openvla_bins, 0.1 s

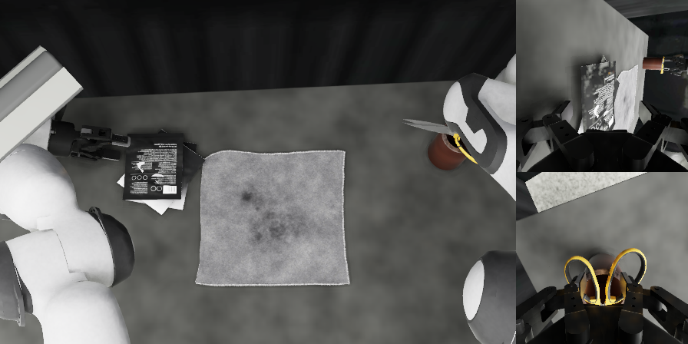R 455 -80 1216, 0 32 95, -27 91 -31, 45. L -299 -51 1300, 90 15 41, 43 -29 -85, 85. Camera 1268, 0 -32 -95

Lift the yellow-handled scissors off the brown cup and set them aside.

128 128 128 128 128 128 15 129 127 128 128 128 128 255
